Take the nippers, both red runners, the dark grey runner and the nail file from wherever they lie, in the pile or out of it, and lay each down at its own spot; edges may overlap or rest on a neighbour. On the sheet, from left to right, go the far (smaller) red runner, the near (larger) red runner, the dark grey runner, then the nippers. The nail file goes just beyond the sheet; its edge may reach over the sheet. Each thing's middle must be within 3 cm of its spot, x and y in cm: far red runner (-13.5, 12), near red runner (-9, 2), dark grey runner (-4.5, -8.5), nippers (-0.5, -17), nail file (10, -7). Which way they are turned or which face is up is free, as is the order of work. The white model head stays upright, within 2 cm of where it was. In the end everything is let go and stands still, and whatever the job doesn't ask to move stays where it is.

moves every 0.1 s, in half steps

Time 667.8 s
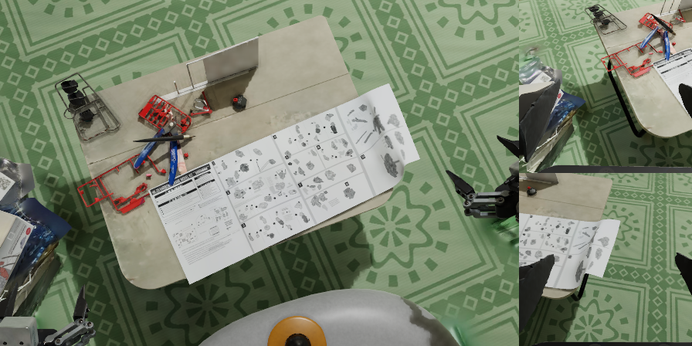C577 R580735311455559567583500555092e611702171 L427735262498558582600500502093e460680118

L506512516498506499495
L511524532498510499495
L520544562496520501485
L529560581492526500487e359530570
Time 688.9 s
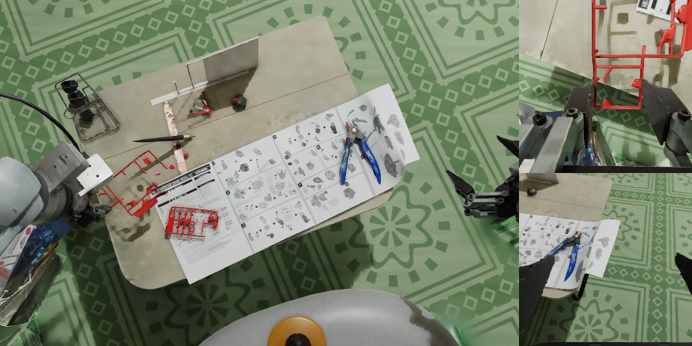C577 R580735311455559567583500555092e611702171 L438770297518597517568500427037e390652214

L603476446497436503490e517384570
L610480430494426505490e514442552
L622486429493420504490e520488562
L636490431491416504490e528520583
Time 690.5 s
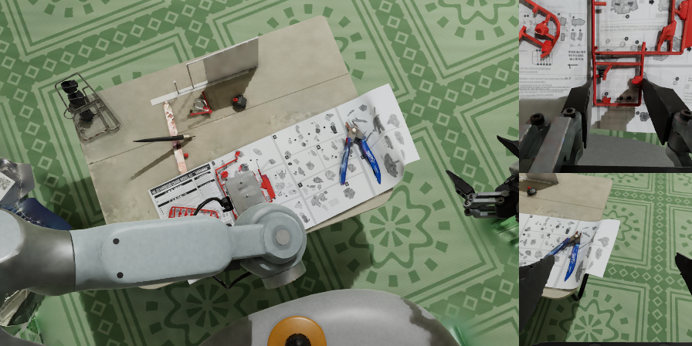C577 R580735311455559567583500555092e611702171 L498782289491598519591501542043e422673261

L499498504502500501513
L500500500500500500505
hold
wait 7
L498472501
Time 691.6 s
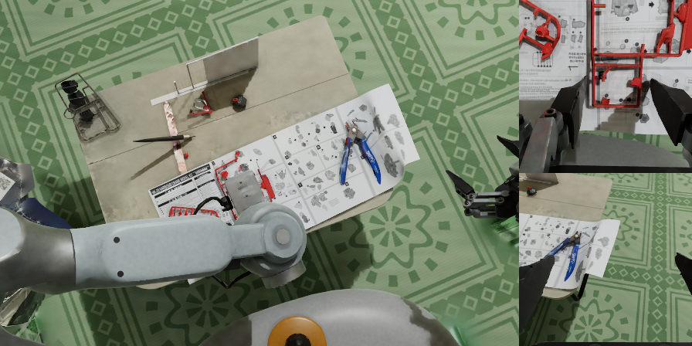C577 R580735311455559567583500555092e611702171 L498781289490598519591501542052e422672261

L494446505
L468424524502498501500
L444416536500494500500
L417422555502490501509
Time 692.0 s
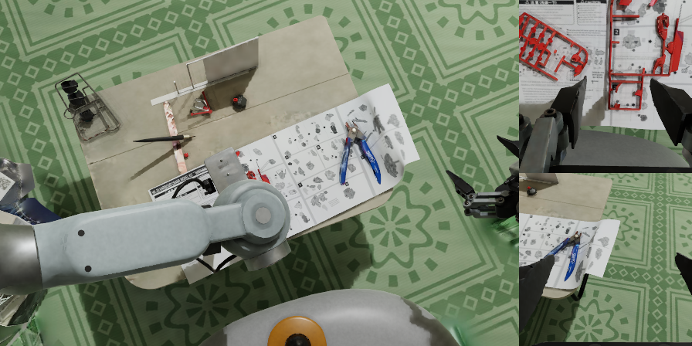C577 R580735311455559567583500555092e611702171 L490766295490598518590501544053e415663257

L406432565502490501509
L393458569500490500510
L388474578502490501506e454492443
L382494576502490501508e463510448
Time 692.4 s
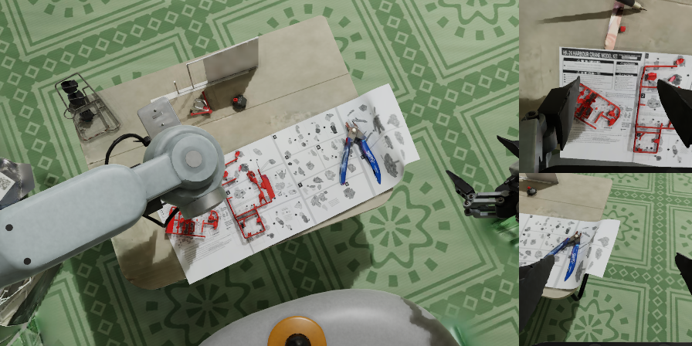C577 R580735311455559567583500555092e611702171 L469758309489598518588500548064e406656248

L383506574500490500506
L381520572500488500508
L383526574502488501505
L381536572499488502507e499538489
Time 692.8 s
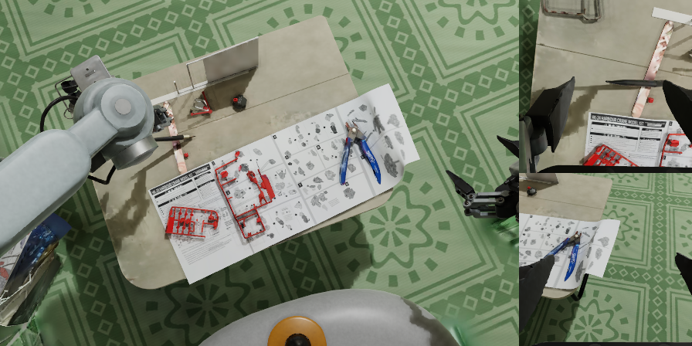C577 R580735311455559567583500555092e611702171 L447762325489598518585499553072e403658243

L382544570499488502505e507550496
L391554562499486502508
L399556561499488502506
L430560540499494502500
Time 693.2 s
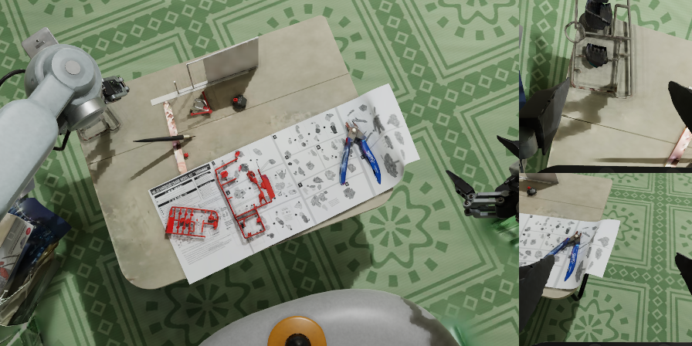C577 R580735311455559567583500555092e611702171 L428772338488598518581500558080e406665245

L453564520
L481542501e512528503
L492514498e503516497
L496500499
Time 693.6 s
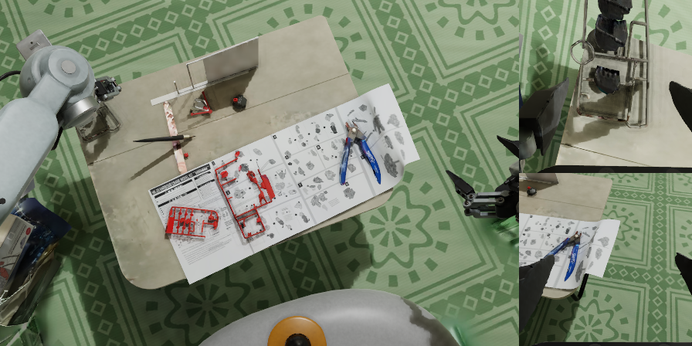C577 R580735311455559567583500555092e611702171 L425778340487598518581500559080e408669247

L495500496
L495502496
L495502496
L497502497
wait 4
L499512502500498500500
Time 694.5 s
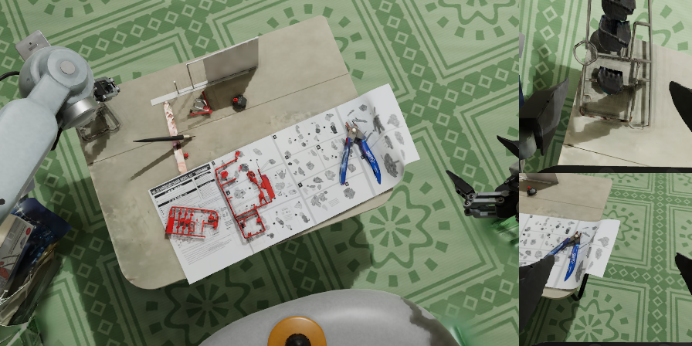C577 R580735311455559567583500555092e611702171 L424779339486598517580501559080e408670246

L499524504
L503524505
L501518502
L501510502501500498462
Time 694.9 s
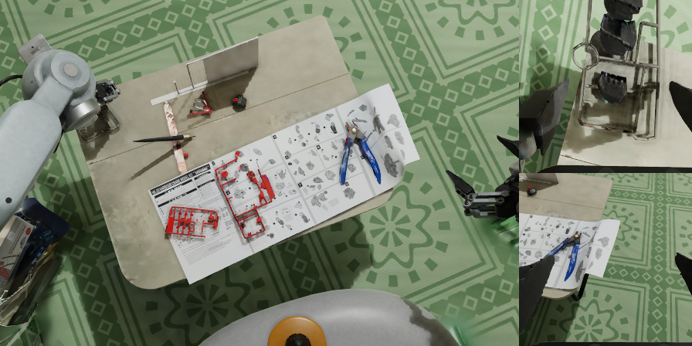C577 R580735311455559567583500555092e611702171 L423782339487598517580501560076e409671247

L504504501501500498462
L504500501500500500471
L504500501500500500482
L504500501500500500482
L506500502500500500482
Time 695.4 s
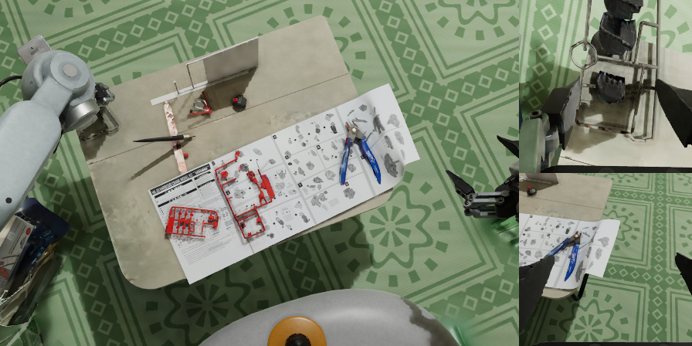C577 R580735311455559567583500555092e611702171 L423783339487598517580501560061e409671247

L506478502
L502458501
L498442506
L497440503
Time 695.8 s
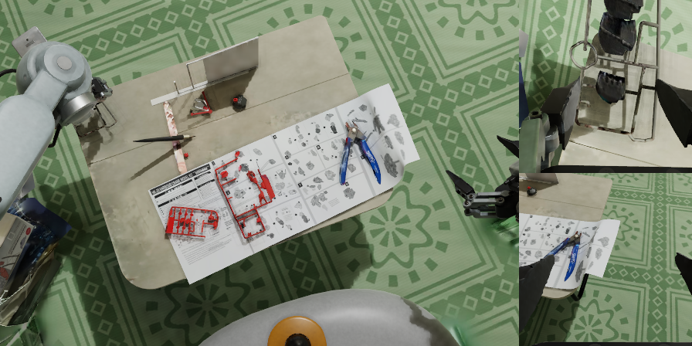C577 R580735311455559567583500555092e611702171 L424775339486598517580501560061e407668246

L501464502
L499486502
hold
hold
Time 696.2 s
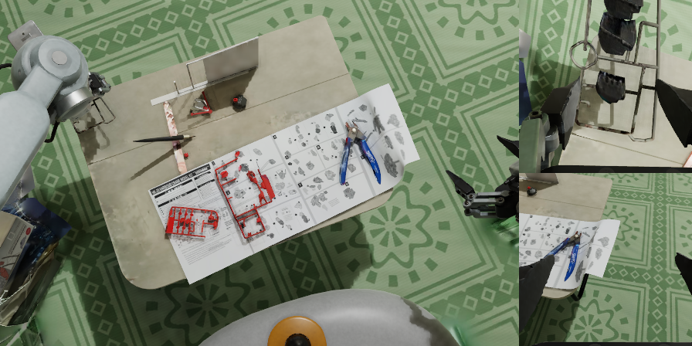C577 R580735311455559567583500555092e611702171 L424772340487598517580501560061e406666246

hold
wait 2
L516484494
L532470490500502500490
L562444489501506498490
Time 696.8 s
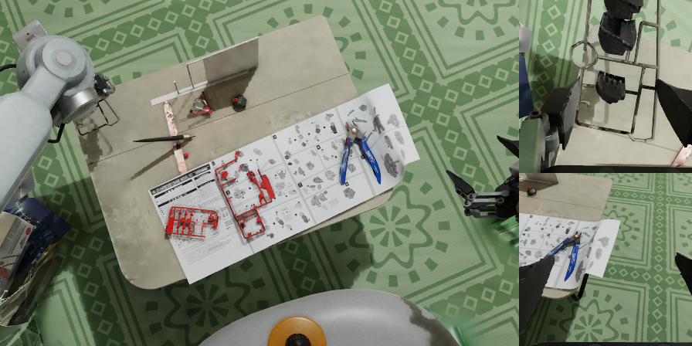C577 R580735311455559567583500555092e611702171 L428768337486598516580501560061e406665245

L580428481501508498490
L600428479502508499490
L610438473502508499490e505504506
L620456468500510500490e513516514
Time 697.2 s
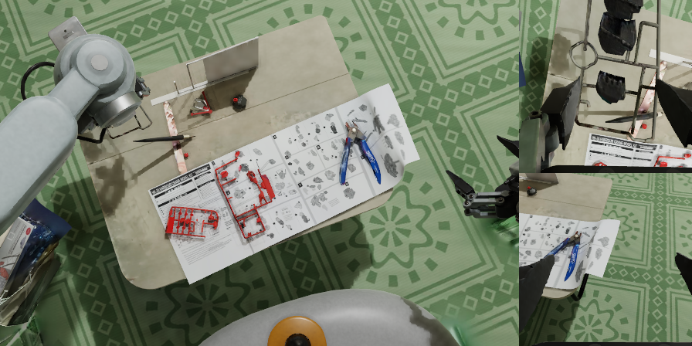C577 R580735311455559567583500555092e611702171 L443755333487598517582501557061e405663245

L628472466501510498490
L631488465501510498490
L627496464501510498490
L625506463500510500490
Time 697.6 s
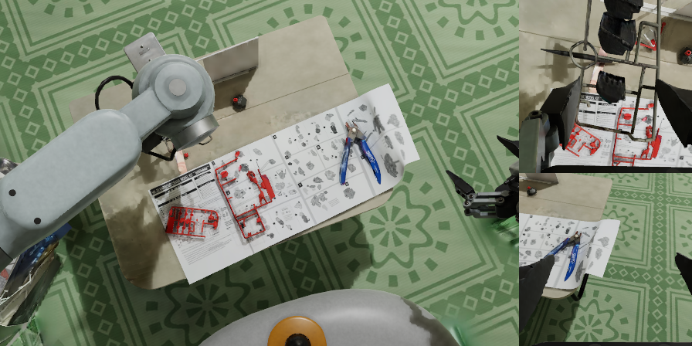C577 R580735311455559567583500555092e611702171 L472752325489598518586501552061e412666253

L621514462500510500490
L621526462500508500490
L619534463500508500490
L617544463500508500490
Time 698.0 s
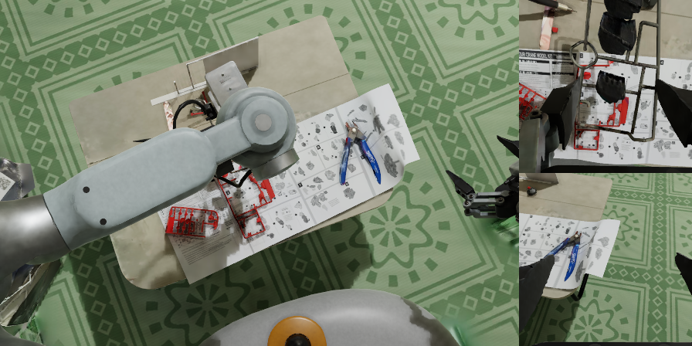C577 R580735311455559567583500555092e611702171 L496757318489598519588500547061e424671262

L611550463500508500490e572516546
L608554465498508499490e577514545
L604552470500508500490
L588558475
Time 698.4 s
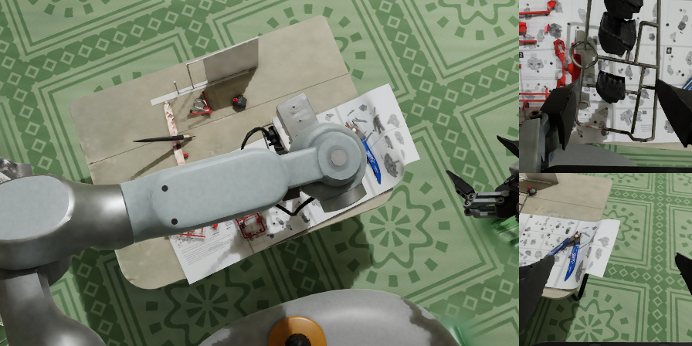C577 R580735311455559567583500555092e611702171 L518768311491598519591500542061e439676270

L573562477500504500490
L541560489
L523556494e530516504
L504542501e515504504
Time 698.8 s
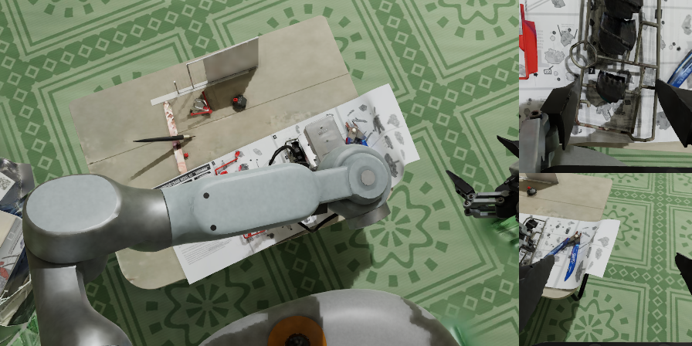C577 R580735311455559567583500555092e611702171 L526779308491598519591500541061e447682271

L501526502
L501512502500500500516
L504504501500500500516
L504500501500500500513
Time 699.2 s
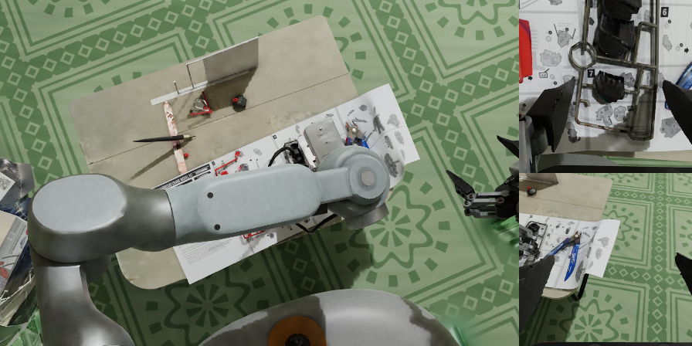C577 R580735311455559567583500555092e611702171 L526782308491598519591501541073e448682272

L504500501500500500505
hold
hold
hold
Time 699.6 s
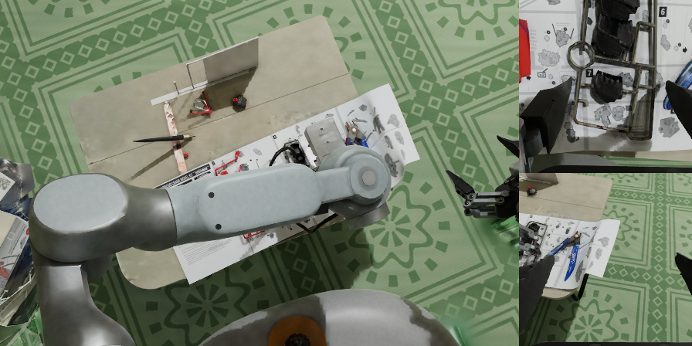C577 R580735311455559567583500555092e611702171 L526782308491598519591501541075e448682272

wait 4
L496476501
L492452500
L462456508502504499494
L435474510502506499494
